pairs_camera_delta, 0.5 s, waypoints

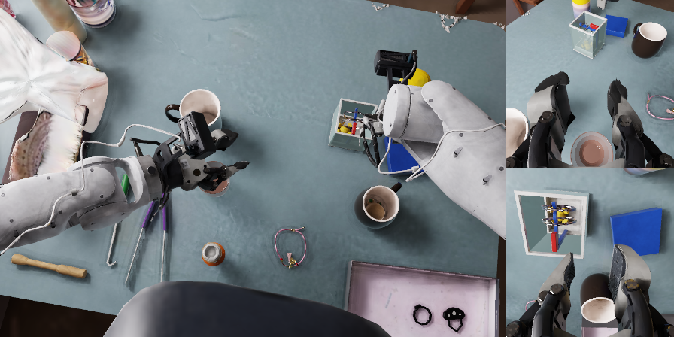R 250 -80 955, 3 -3 100, 99 11 -3, 37. L -28 -28 882, 88 -28 39, 38 90 -22, 38. Camera 1039, 0 -23 -97

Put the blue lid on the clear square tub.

R: position x=+60 y=+38 z=+6 rotation rx=+5.8 ry=-1.6 rz=-5.8 grip=+1 | L: position x=+0 y=-1 z=-1 rotation rx=+0.1 ry=+0.0 rz=-0.1 grip=+1
